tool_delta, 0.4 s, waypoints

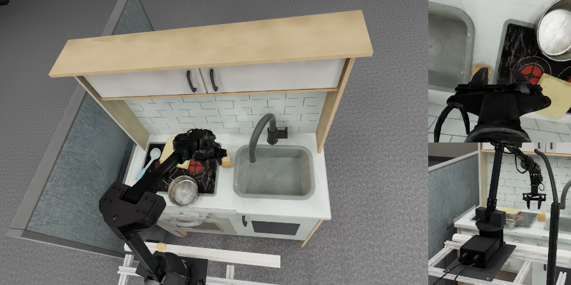R -138 690 339, 0 100 0, -100 0 -9, 39. Camera 828, -16 85 50, 98 19 0

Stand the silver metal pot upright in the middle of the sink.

R516540502502495464486
